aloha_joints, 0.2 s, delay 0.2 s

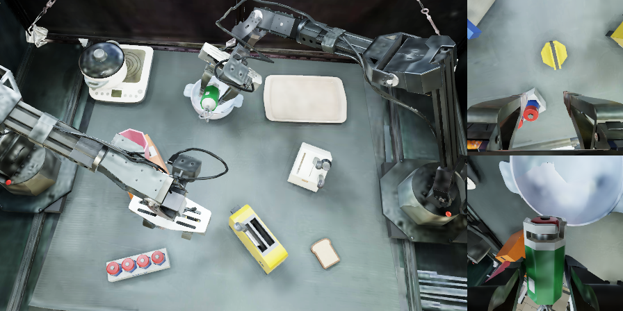R joints -34 33 -17 44 68 -131, 187 54 122, -44 49 -75, -25 -87 -42, 38. L joints -18 12 12 -1 65 -95, -129 99 98, -2 -1 -100, -23 -97 1, 41. Camera -305 -25 877, 41 1 -91, 7 -100 2
[-0.311, 0.207, 0.213, -0.019, 1.134, -1.652, 0.69, -0.602, 0.575, -0.294, 0.768, 1.191, -2.279, 0.63]

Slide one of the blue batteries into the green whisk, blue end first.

[-0.440, 0.143, 0.273, -0.016, 1.153, -1.508, 0.69, -0.698, 0.758, -0.485, 0.990, 1.453, -2.230, 0.00]
